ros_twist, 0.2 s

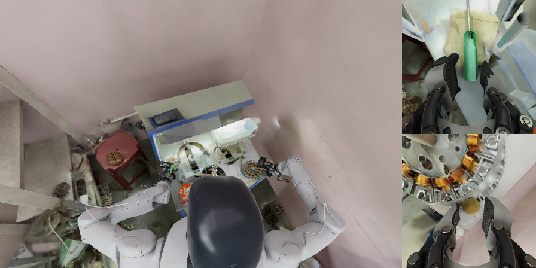R 437 -414 12, 18 31 -93, 87 -50 0, 33. L 423 230 27, 76 -8 -65, -12 -99 -3, 28. Camera 71 47 1184, 48 -1 -88, 1 -100 2

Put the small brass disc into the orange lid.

right_twist: {linear: {x: 0.011, y: 0.002, z: 0.015}, angular: {x: 0.02, y: -0.03, z: 0.00}}
right_gripper: {position: 0.033}
left_twist: {linear: {x: 0.000, y: 0.000, z: 0.000}, angular: {x: 0.00, y: 0.00, z: 0.00}}
left_gripper: {position: 0.027}
